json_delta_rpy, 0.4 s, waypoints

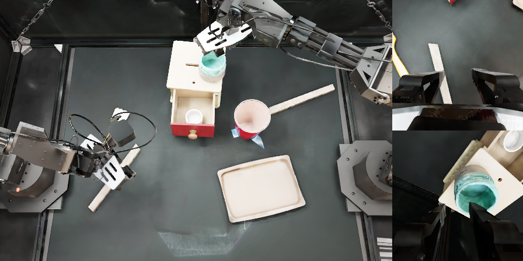R 281 -50 200, 18 11 -98, -51 86 0, 31. L 5 201 85, 17 -38 -91, -72 -67 15, 43. Camera -202 0 959, 33 2 -94, 1 -100 -2

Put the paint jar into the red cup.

{"right": {"position": {"x": -0.5, "y": -1.4, "z": -24.3}, "rotation": {"roll": -0.3, "pitch": 0.2, "yaw": 0.1}, "grip": 0.48}, "left": {"position": {"x": 0.0, "y": -0.1, "z": -0.2}, "rotation": {"roll": 0.1, "pitch": 0.0, "yaw": 0.1}, "grip": 0.63}}
